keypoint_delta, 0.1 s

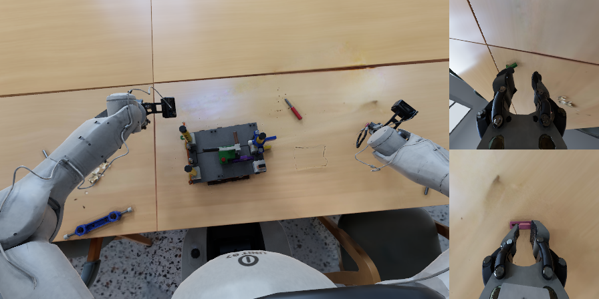R 600 876 265, 42 78 46, 74 0 -67, 23. L -290 810 299, -9 93 34, 10 35 -93, 34. Camera 909, 0 98 21, 100 0 0

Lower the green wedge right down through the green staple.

R500500500517500485483500515 L491503500487500505505493512
